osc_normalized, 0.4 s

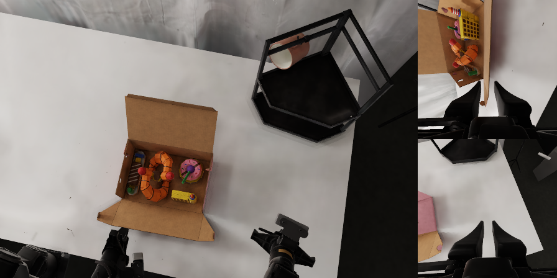R 217 -347 163, 49 -12 -86, -23 -97 0, 19. L 127 83 78, 75 -1 -66, -66 -4 -75, 29. Camera 122 -165 1272, 27 6 -96, 21 -98 0

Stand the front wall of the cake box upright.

[0.000, 0.000, 0.000, 0.000, 0.000, 0.000, 0.61, 0.013, 0.008, -0.008, 0.009, -0.001, 0.011, 0.40]
